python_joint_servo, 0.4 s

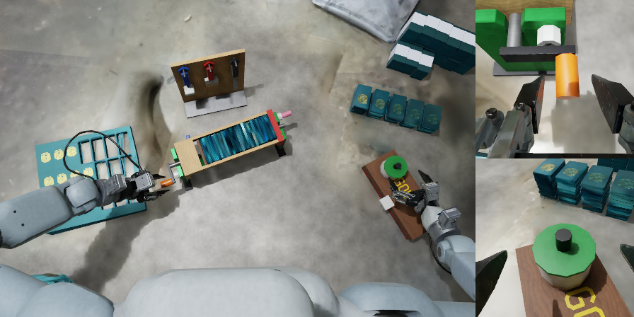R joints -78 18 -20 66 78 39 -19, 339 -552 145, 84 17 -51, 20 -98 -1, 101. L joints 7 -23 87 -90 -42 -11 16, 330 218 129, 21 -61 -76, -95 -32 -1, 44. Camera 126 -12 1329, 23 -1 -97, -3 -100 0
right.servo_j([-1.353, 0.320, -0.341, 1.147, 1.370, 0.686, -0.331])
right.gripper.move(0.101)
left.servo_j([0.114, -0.401, 1.517, -1.569, -0.735, -0.184, 0.284])
left.gripper.move(0.044)

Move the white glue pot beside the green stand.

right.servo_j([-1.454, 0.291, -0.263, 1.219, 1.348, 0.650, -0.257])
left.servo_j([0.083, -0.329, 1.517, -1.614, -0.721, -0.182, 0.321])
left.gripper.move(0.045)
